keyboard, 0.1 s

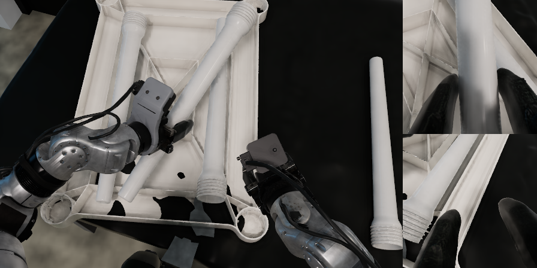R 97 569 212, -14 65 74, 86 -29 42, 37. L -44 587 296, 49 64 59, 83 -14 -54, 32. Camera 714, 0 91 42, 100 0 0

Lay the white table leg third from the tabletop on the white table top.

R> d1 f1 w2 k1 e2 j1 x1 L> d1 f1 w3 k1 q4 x32
